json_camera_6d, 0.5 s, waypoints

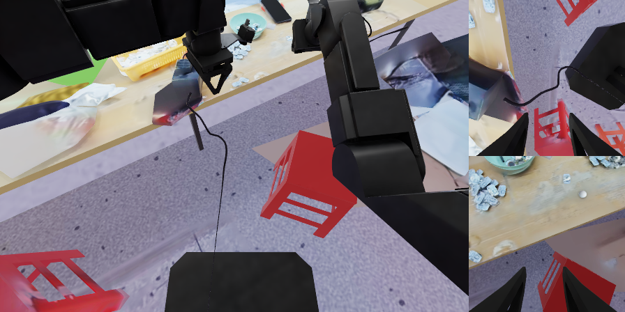R 187 -309 587, -9 -14 99, 99 -13 7, 40. L -54 -168 483, 0 49 87, 50 75 -43, 44. Base. Camera 479, 0 -49 -87
{"right": {"position": [0.187, -0.309, 0.587], "rotation": [-0.123, -0.981, -0.151, 0.989, -0.134, 0.067], "gripper": 0.040}, "left": {"position": [-0.054, -0.168, 0.483], "rotation": [0.865, -0.435, 0.249, 0.502, 0.753, -0.426], "gripper": 0.044}, "base": [0.000, 0.000, 0.000]}

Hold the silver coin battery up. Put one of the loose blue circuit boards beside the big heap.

{"right": {"position": [0.187, -0.309, 0.587], "rotation": [-0.123, -0.981, -0.151, 0.989, -0.134, 0.068], "gripper": 0.040}, "left": {"position": [-0.054, -0.168, 0.483], "rotation": [0.865, -0.435, 0.250, 0.502, 0.754, -0.425], "gripper": 0.045}, "base": [0.020, 0.014, -0.024]}
